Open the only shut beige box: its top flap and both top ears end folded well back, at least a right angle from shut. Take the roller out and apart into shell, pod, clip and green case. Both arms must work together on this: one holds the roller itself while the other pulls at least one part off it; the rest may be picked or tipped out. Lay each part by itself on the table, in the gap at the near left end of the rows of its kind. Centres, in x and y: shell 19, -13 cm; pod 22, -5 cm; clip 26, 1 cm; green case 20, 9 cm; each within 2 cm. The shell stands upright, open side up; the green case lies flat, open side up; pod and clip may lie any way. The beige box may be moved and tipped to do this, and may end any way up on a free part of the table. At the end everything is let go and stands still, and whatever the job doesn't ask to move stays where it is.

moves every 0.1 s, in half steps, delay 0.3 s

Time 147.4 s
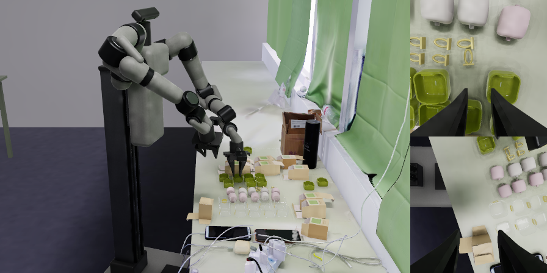C520 R507660636513591540595500469040e430559611 L535698676502598478401499486024e501630756

L513506489
L513508489
L513506494
L510500497
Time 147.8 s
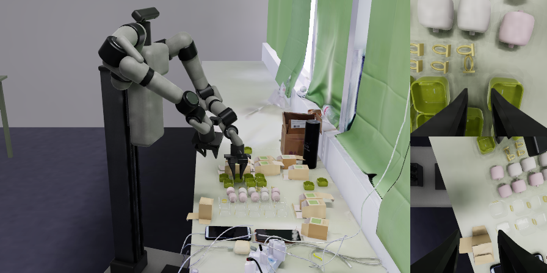C520 R507660636513591540595500469040e430559611 L535701674501597478401498486024e501630754

L508498498
L508498498
L508498498
L508496499
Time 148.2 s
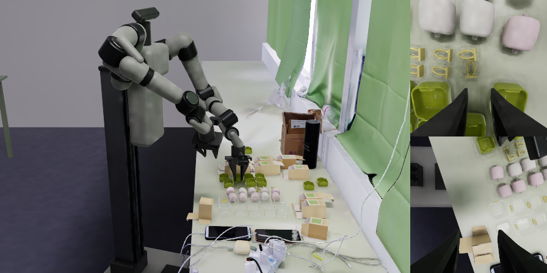C520 R507660636513591540595500469040e430559611 L536702673502597478401498486024e501630753

L504498501
hold
hold
hold
hold
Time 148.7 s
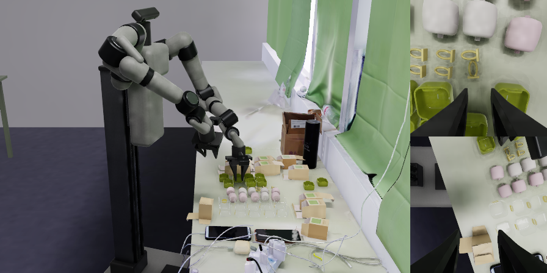C520 R507660636513591540595500469040e430559611 L537702673502597478401499486024e501630753

L505510496
L508518493
L508522491
L503520491
L499514492
L498514492
L496516493
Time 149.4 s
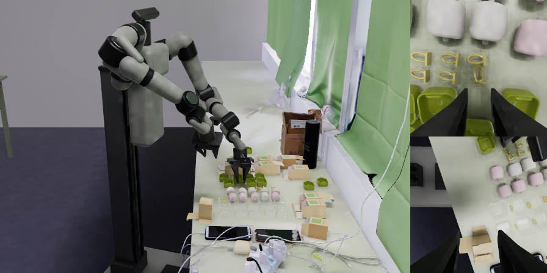C520 R507660636513591540595500469040e430559611 L539704672503597478401500485024e501630751

L494516496
L494516496
L496516495
L497512497500500500495
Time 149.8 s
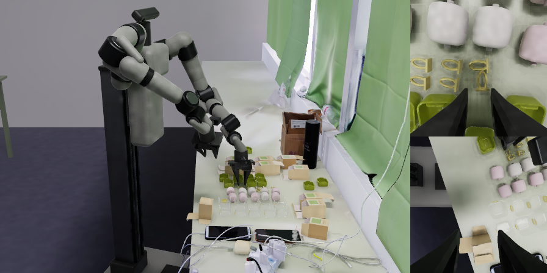C520 R507660636513591540595500469040e430559611 L539706671503597478401500486024e501631749

L495508497500500500495
L497504499500500500492
L496506499500500500492
L496506499500500500493
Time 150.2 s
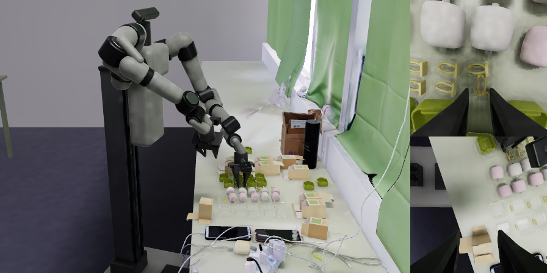C520 R507660636513591540595500469040e430559611 L539708671503597478401500486020e501631748

L496506499501500502494
L496504499499500503495
L498504501501500502495
L496504501501500502506
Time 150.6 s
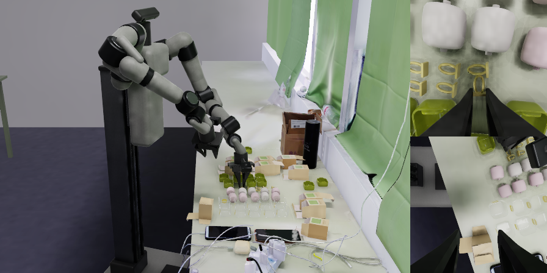C520 R507660636513591540595500469040e430559611 L539708671503597478401500486013e501631748

L497504503
L499504503
L499504503
L499504503
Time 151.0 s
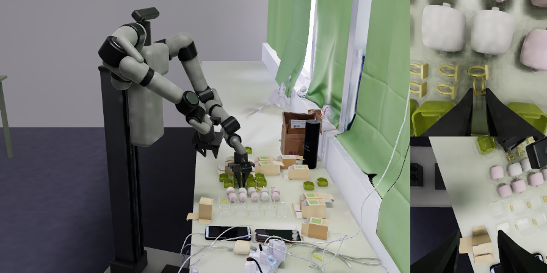C520 R507660636513591540595500469040e430559611 L539708670503597477401500486013e501631748

L499504503
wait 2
L499500504
L499500509
L499500509
L500502513
L499502509
L497502505
hold
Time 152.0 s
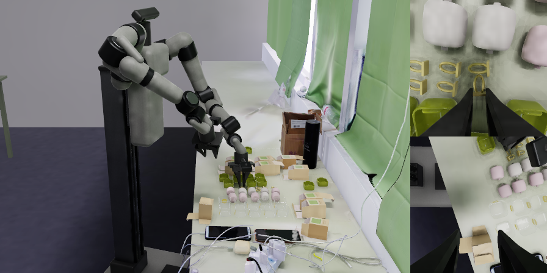C520 R507660636513591540595500469040e430559611 L539708671503597478401500486013e501631749

hold
hold
hold
hold
hold
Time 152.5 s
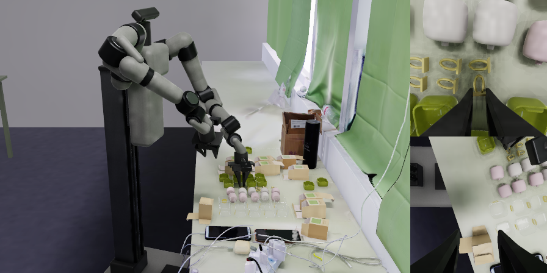C520 R507660636513591540595500469040e430559611 L539708672503597478401500486013e501631750

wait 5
L500502500500500500514
L500502500500500500507
hold
L504498499
L506498498
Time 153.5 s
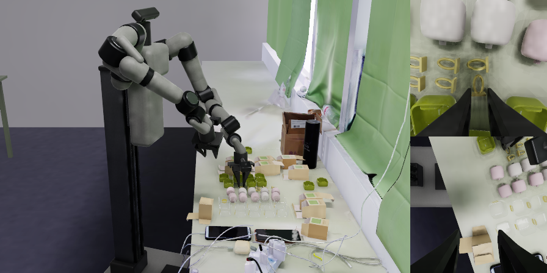C520 R507660636513591540595500469040e430559611 L539708672503597477401499486017e501631750

L504498499
hold
L502478499
L502458499
L501440504497502499500
L498436513495502497500
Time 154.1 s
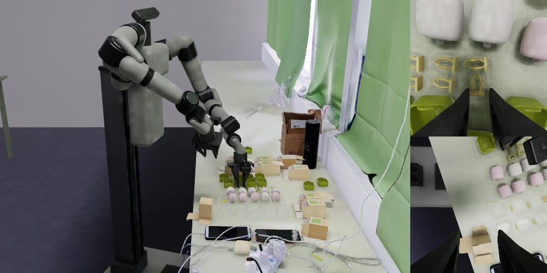C520 R507660636513591540595500469040e430559611 L539709672502597477401499485020e500632750

L486442540491502499500
L476450562485502499500
L476464575485502499500
L472480576487502500500e472484602
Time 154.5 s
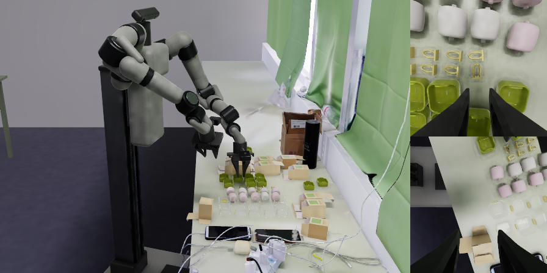C520 R507660636513591540595500469040e430559611 L538696673503597474401500487020e502629756

L473480566487504500500
L477474564487504498500
L477472564485502499500
L473480559487502500500
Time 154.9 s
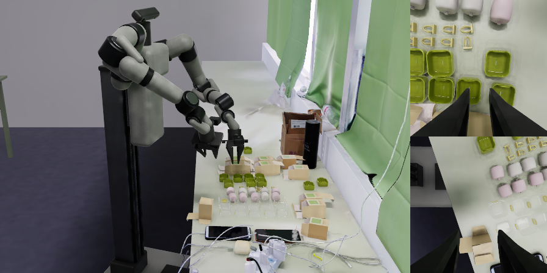C520 R507660636513591540595500469040e430559611 L533688684503594465401499488020e498627773

L479494540494502500500
L483494531494502500500
L488486527491502499500e493454542
L486488530493502498500e500444540
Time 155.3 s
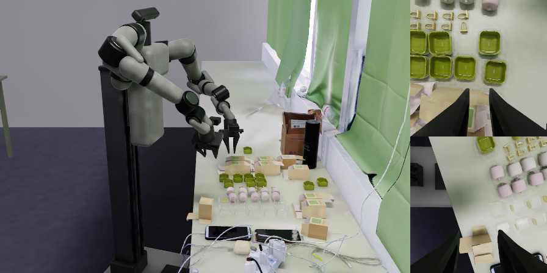C520 R507660636513591540595500469040e430559611 L529681697504589455400499490020e491620791

L492492528
L495490518495502497500
L497490511493502498500
L492498513e507456515
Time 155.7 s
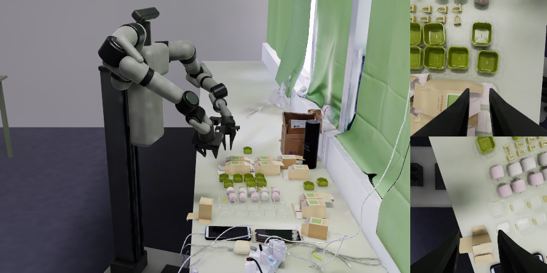C520 R507660636513591540595500469040e430559611 L526679702503587451400499492020e489613798

L491496511497500499500e512450511
L502490514497500497500
L509490514
L502496506
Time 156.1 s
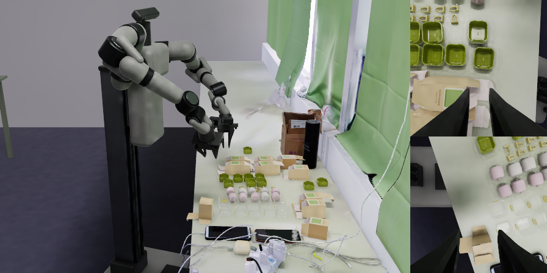C520 R507660636513591540595500469040e430559611 L524677704502586448400498493020e489608802

Le504486501
L503498497e504488501
L506498500
L506500500
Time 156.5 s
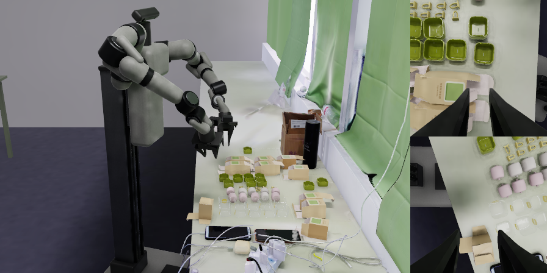C520 R507660636513591540595500469040e430559611 L524676707503585448400499493020e489601803

L506498498
hold
hold
hold
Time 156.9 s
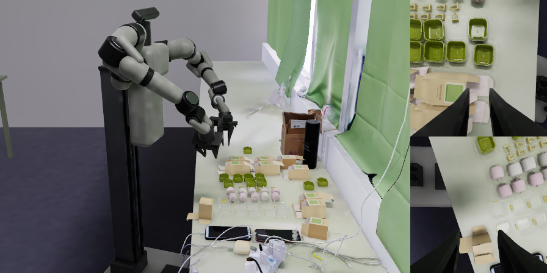C520 R507660636513591540595500469040e430559611 L524676707503585448400499493020e490600803

hold
hold
hold
hold
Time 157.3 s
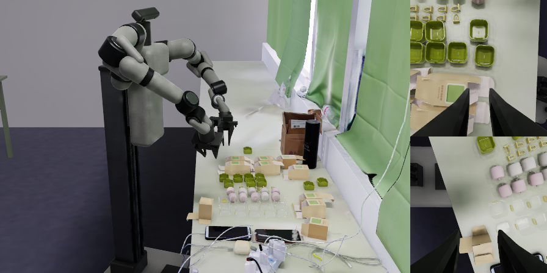C520 R507660636513591540595500469040e430559611 L524676707503585447400499493020e490600803

hold
hold
hold
hold
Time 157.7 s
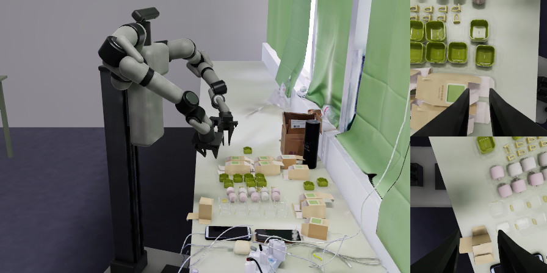C520 R507660636513591540595500469040e430559611 L525676707503585447400500493020e490600803

hold
hold
hold
hold
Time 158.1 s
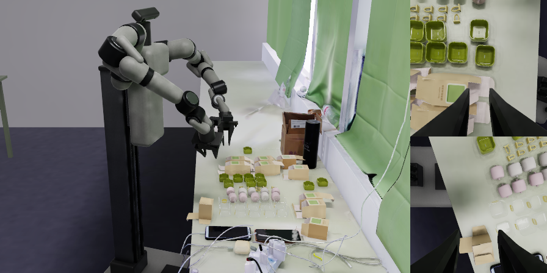C520 R507660636513591540595500469040e430559611 L525676707503585447400500493020e490600803

hold
hold
hold
hold
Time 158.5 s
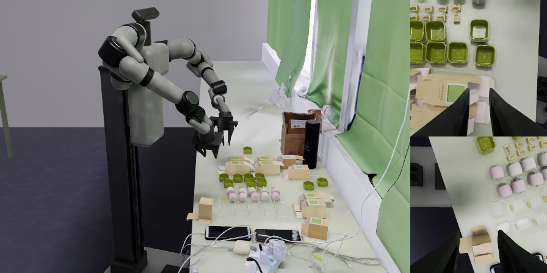C520 R507660636513591540595500469040e430559611 L525676707503585447400500493020e490600803

done
